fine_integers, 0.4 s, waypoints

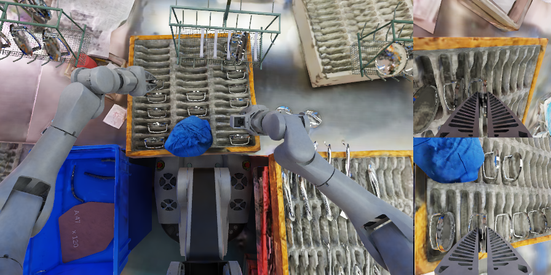R 451 -154 129, 34 15 -93, 94 0 34, 15. L 605 203 126, 40 -27 -87, 91 3 41, 15. Camera 211 1 951, 19 -2 -98, -1 -100 2
45056,-15351,12914,20610,21172,5348,1462,60475,20304,12573,18978,18385,1459,1468

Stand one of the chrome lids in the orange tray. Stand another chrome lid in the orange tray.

45775,-15007,11760,20719,21511,5073,758,61091,19962,11506,19149,18560,1044,870
